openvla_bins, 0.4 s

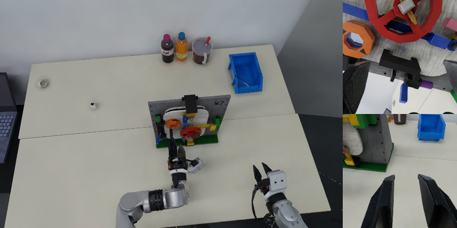R 287 174 840, -22 -68 70, 97 -23 9, 25. L 19 106 907, -6 -90 44, 34 40 85, 82. Camera 1017, -2 -44 -90

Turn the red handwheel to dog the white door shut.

128 128 128 128 128 128 79 125 130 128 128 128 128 255
